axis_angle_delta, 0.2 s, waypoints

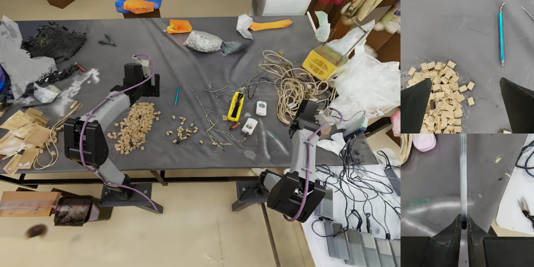R 191 -471 149, 22 -63 -75, -94 -35 1, 6. L 465 212 179, 79 -11 -60, -13 -99 0, 86. Camera -157 -26 897, 46 -1 -89, -3 -100 -1

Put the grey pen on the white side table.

right position: -2.5 -2.7 -0.4; rotation: 0.33 0.04 -0.94 4.8; gripper: 0.0
left position: 0.0 0.0 0.0; rotation: 0.32 0.90 -0.29 0.1; gripper: 8.7
